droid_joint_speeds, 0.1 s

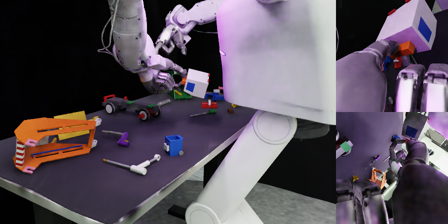R joints 100 -42 -16 76 -80 32 32, 444 -104 224, -56 35 -75, -77 -56 30, 89, tips -52 -44 202, -52 -148 200, -18 -75 99, 1 -78 91, 19 -87 80. L joints 107 -44 -42 99 -3 28 -17, 309 32 171, -68 -71 -16, 34 -12 -93, 12, tips -39 85 193, -39 105 194, -17 75 101, 3 76 93, 21 82 84. Camera -227 922 338, 54 -80 -26, -83 -56 0

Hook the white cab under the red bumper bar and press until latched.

[0.09, 0.02, -0.04, 0.18, -0.32, -0.18, 0.21, 0.03, 0.000, 0.000, 0.000, 0.000, 0.000, 0.000, 0.000, 0.000, 0.000, 0.000, 0.000, 0.000, 0.000, 0.000, 0.000, 0.00, 0.00, 0.00, 0.00, 0.00, 0.00, 0.00, 1.00, 0.000, 0.000, 0.000, 0.000, 0.000, 0.000, 0.000, 0.000, 0.000, 0.000, 0.000, 0.000, 0.000, 0.000, 0.000]
